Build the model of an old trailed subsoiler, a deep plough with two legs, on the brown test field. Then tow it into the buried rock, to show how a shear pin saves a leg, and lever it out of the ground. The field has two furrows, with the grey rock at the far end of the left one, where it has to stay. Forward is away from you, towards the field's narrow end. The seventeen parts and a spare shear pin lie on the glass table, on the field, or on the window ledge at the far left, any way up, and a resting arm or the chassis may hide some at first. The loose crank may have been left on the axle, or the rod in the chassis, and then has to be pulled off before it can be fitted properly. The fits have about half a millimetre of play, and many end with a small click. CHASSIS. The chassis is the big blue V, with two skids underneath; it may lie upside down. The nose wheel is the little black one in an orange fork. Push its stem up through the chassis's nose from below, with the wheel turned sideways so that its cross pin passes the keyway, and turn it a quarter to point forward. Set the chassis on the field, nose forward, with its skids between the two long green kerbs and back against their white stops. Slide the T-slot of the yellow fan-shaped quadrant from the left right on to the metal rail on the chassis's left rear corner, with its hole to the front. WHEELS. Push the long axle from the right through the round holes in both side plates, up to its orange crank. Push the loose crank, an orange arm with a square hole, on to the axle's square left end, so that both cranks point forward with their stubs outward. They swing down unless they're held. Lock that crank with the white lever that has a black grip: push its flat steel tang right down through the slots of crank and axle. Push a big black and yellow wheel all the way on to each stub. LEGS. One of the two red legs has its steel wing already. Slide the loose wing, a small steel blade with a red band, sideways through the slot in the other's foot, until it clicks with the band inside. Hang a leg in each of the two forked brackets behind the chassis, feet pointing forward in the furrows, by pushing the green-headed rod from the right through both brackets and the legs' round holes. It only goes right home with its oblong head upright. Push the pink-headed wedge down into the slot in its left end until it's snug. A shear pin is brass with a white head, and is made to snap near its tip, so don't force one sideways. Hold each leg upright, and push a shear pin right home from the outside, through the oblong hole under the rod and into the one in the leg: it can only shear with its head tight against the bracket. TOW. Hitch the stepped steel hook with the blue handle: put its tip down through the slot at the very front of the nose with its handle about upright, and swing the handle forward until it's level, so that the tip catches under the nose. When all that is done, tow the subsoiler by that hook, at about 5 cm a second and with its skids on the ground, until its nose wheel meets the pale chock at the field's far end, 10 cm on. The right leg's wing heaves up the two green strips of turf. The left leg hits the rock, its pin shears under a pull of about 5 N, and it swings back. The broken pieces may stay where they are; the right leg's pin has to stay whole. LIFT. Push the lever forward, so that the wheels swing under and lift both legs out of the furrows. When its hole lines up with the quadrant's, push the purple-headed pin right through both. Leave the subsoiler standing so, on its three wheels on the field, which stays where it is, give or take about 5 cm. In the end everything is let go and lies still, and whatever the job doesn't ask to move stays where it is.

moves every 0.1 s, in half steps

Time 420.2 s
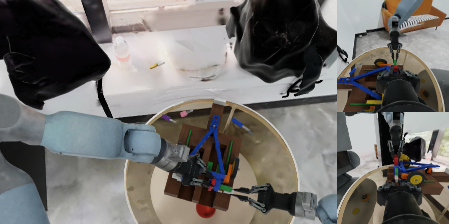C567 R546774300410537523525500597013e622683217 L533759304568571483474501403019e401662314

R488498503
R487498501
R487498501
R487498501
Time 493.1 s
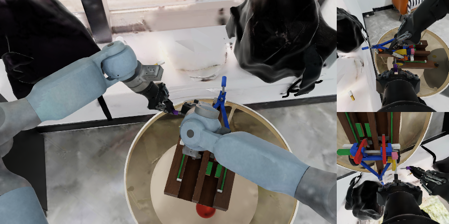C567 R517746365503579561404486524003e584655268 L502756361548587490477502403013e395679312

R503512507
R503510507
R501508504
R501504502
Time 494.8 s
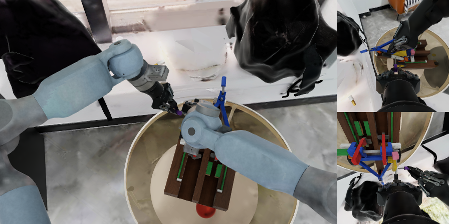C567 R518748366504580560404486525003e584657269 L505756361547587489472503404013e398679314

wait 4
L499502503
L501504502501500497490
L503502501
L505502496
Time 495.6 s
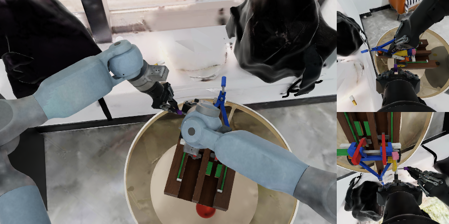C567 R518748366503580560404486525003e584657269 L505757362548587490472504404013e399679314

L507500495
L509500494
L510500494
L510500494
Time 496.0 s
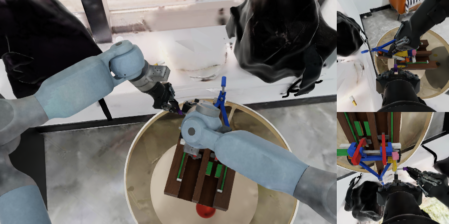C567 R518748366504580560404486525003e584657269 L506757362548587490472504404013e399679314

L509500494e506490504
L507500495e505490502
L504500494
L504498494
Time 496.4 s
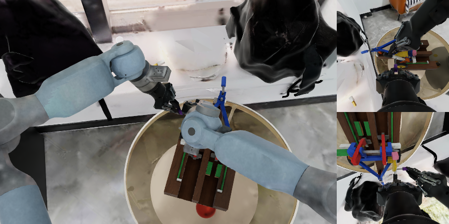C567 R518748366504580560404486525003e584657269 L507757362548587490472504404013e399678314

L504498494
L504498494
L504498494
L504498494
L504500494
L503500497
L500500500
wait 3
L499498496
L495496493498498501490
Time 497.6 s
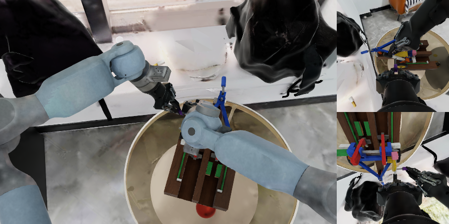C567 R518748366504580560404486525003e584657269 L507757361548587489472504404013e399678314

L496496495
L494498502
L495500504
L495500504
L495500504
L495500504
L495500504
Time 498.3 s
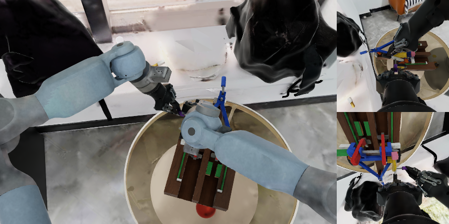C567 R518748366503580560404486525003e584657269 L507756360548587489472503404013e399677314

L495500504
L497500503
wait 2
L500500500
L502500499
L504500499
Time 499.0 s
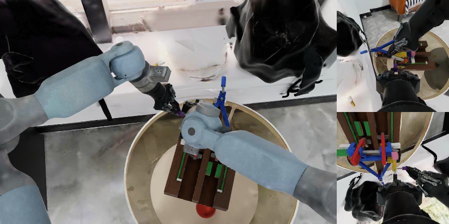C567 R518748366503580560404486525003e584657269 L507756361548587489473503404013e399677314

L507500497
L507500497
L506500498
L503500497
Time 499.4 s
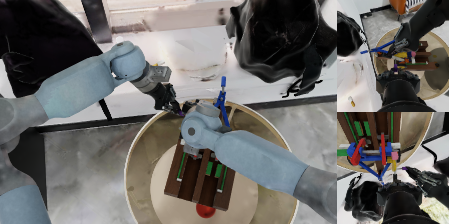C567 R518748366503580560404486525003e584657269 L507756361548587489473503404013e399677314

L503500497
L503500497
L504500499
L504500499
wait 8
L506500498
L509500496
L507500497
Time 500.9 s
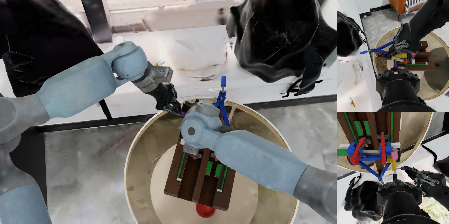C567 R518748366503580560404486525003e584658269 L508756360548587489473503404013e400677315

L509500496
Re507520502 L513500495
Re509524501 L511498496
R499504498 L506498498
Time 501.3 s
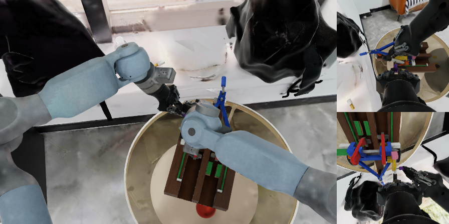C567 R518748366503580561404486524003e585660269 L510756360548587489473503404013e401677315

Le503488501
Le503490501
hold
hold
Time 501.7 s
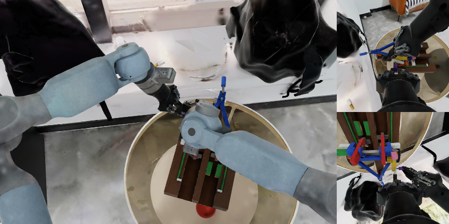C567 R517748366503580560404485524003e585660269 L510756360548587489473503404013e401676315

hold
L500500500
hold
L504500499
L509500496
Re504516500 L509500496
Re506520500 L512500497
L514500497e510486505
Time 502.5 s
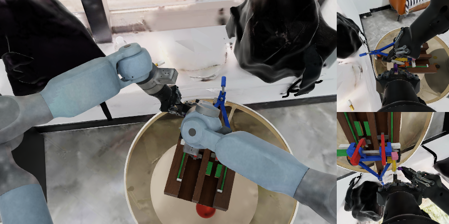C567 R518748366503580560404486525003e586662269 L512757359548587489473503404013e402676316

L514500497e508484505
hold
hold
hold
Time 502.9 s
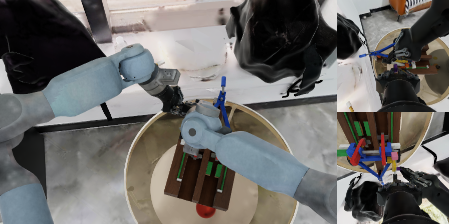C567 R518748366503580560404486525003e586663269 L513757359548587489473503404013e403674316

hold
L500500500500500500516
L500500500500500500516
L500500500500500500514
hold
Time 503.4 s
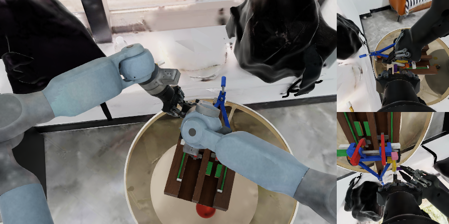C567 R518748366503580560404486525003e586663269 L513756359548587489473503404028e403674316

hold
hold
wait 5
R504486488 L488482503
R506474478 L478464504
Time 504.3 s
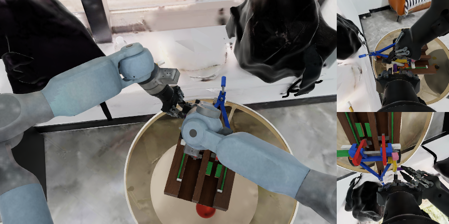C567 R518747364504580560404486525003e587662268 L512755359548587489472503404028e402673316

R514462469 L463450515
R517456461 L453446518
R519454460 L449446522
R516454459 L449450522
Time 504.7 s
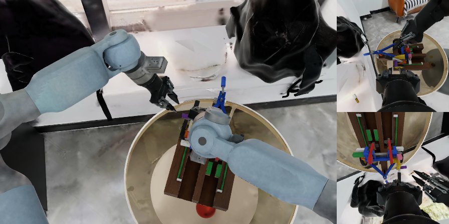C567 R522739357504580560404486525003e593657262 L503744361548587488472503404028e397670313

R513462467 L460466518
R509470475 L477480511
R507478480 L485488506
R507482484 L488490507
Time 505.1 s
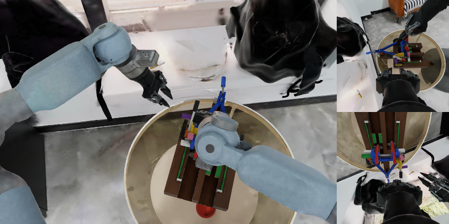C567 R525734352504580560404486525003e597654258 L499740363548587489472503404028e395668311

R504486488 L488492509e499482496
R503488490 L491496506e499480496
R503488492 L493498505
R505488492
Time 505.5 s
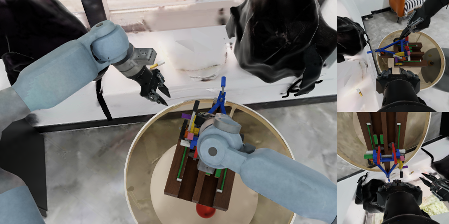C567 R526732350503580560404486525003e598653256 L497739363548587489473503404028e394665311

R505488492
R503488492
R500492496
R499494498
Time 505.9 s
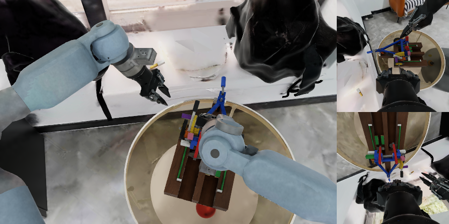C567 R526730349503580560404486525003e599653255 L497739364548587489473503404028e394665311

hold
hold
hold
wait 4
R500500500500500500528
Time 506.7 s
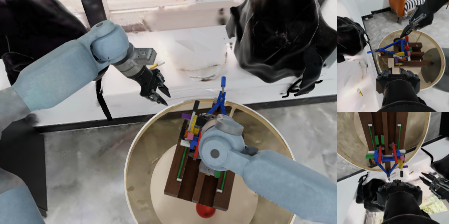C567 R526730349503580560404486525007e599652255 L497739364548587489473503404028e394665311

R500500500500500500528
R500500500500500500519
R500500500500500500505
hold
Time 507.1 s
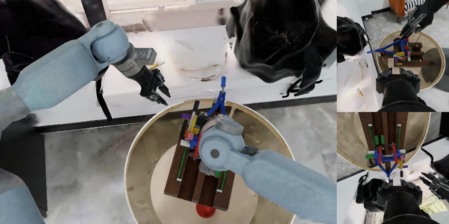C567 R526730349503580560404486525029e599652255 L497739364548587489473503404028e394665311

hold
hold
hold
hold
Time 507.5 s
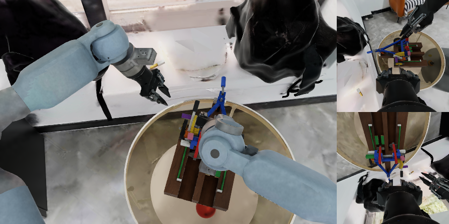C567 R526730349503580560404486525029e599652255 L497739364548587489473503404028e394665311

hold
hold
hold
hold
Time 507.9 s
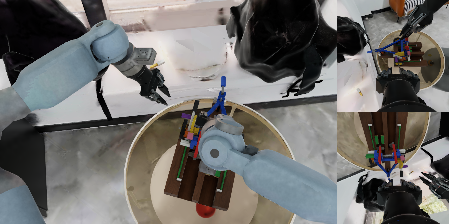C567 R526730349503580560404486525029e599652255 L497739364548587489473503404028e394665311

hold
hold
hold
hold
